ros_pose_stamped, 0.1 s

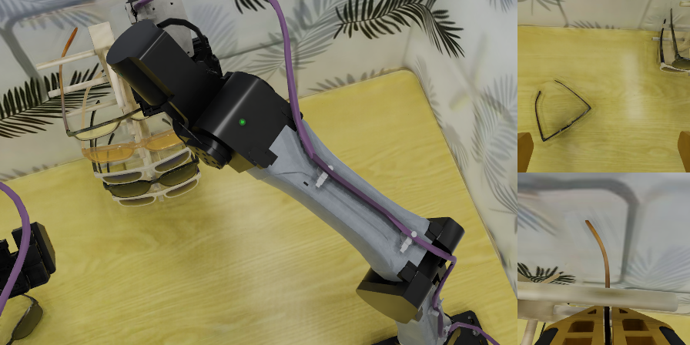R 436 20 352, 78 9 -63, 7 -100 -5, 1. L 269 280 315, 48 2 -88, 4 -100 -1, 93. Camera 43 26 1056, 29 -10 -95, -32 -95 0
right_pose: {position: {x: 0.4356, y: 0.0195, z: 0.3518}, orientation: {x: -0.901, y: -0.018, z: -0.431, w: 0.039}}
right_gripper: {position: 0.0012}
left_pose: {position: {x: 0.2685, y: 0.2796, z: 0.3151}, orientation: {x: -0.969, y: -0.017, z: -0.247, w: 0.007}}
left_gripper: {position: 0.0930}

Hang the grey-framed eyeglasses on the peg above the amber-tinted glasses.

right_pose: {position: {x: 0.4297, y: 0.0154, z: 0.3396}, orientation: {x: -0.912, y: -0.018, z: -0.408, w: 0.027}}
right_gripper: {position: 0.0000}
left_pose: {position: {x: 0.2684, y: 0.2795, z: 0.3152}, orientation: {x: -0.969, y: -0.016, z: -0.247, w: 0.007}}
